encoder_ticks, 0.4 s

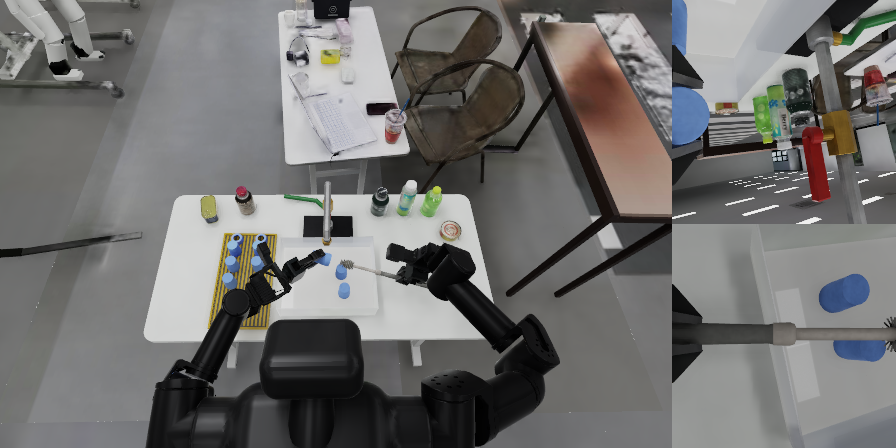R joints -31 -55 47 -102 0 41 64, 438 -264 112, 7 33 -94, 98 -20 0, 15. L joints -9 19 -22 -87 96 34 1, 494 9 157, 59 -79 -18, -3 -25 97, 40. Camera -7 -29 1252, 49 -1 -87, -1 -100 1
1699,1423,2581,888,2050,2517,2780,15,1947,2268,1800,1056,3142,2440,2054,40

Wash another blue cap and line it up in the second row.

1699,1423,2581,888,2049,2517,2780,0,2042,2388,1857,829,3080,2396,2298,22
